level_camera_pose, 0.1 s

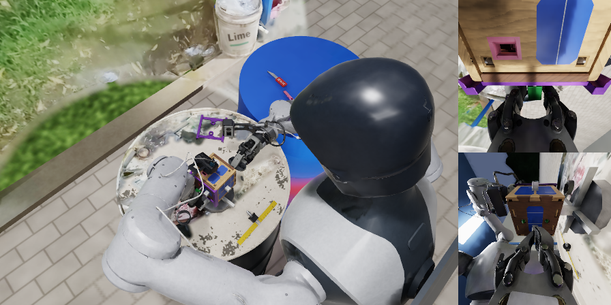R 18 1059 592, -65 1 -76, 1 100 0, 0. L -98 1078 482, 17 97 20, 76 0 -65, 26. Camera 1192, 0 86 52, 100 0 0
R504765398435501424501600500000 L475769371517597520576500435026

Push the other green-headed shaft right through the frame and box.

L475768369517597520576500435027
